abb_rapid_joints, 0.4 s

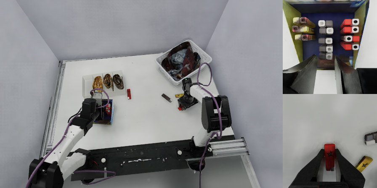R joints 0 98 56 -44 9 67, 284 -298 15, 7 -16 -99, 92 39 0, 23. L joints -19 60 33 -19 -7 -7, 267 231 87, 69 -12 -72, -17 -99 0, 31. Camera -128 -1 987, 48 -3 -87, -9 -100 -2
T_ROB_R: MoveAbsJ [0.4,97.7,56.1,-44.2,8.5,67.0], vmax, fine, tool0;
T_ROB_R: g_MoveTo 22.7;
T_ROB_L: MoveAbsJ [-19.1,60.4,32.8,-18.7,-6.5,-6.8], vmax, fine, tool0;
T_ROB_L: g_MoveTo 30.8;

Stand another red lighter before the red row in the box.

T_ROB_R: MoveAbsJ [0.3,96.0,59.0,-48.2,7.9,67.1], vmax, fine, tool0;
T_ROB_R: g_MoveTo 12.0;
T_ROB_L: MoveAbsJ [-19.0,56.9,32.7,-18.9,-6.5,-6.7], vmax, fine, tool0;
T_ROB_L: g_MoveTo 29.3;
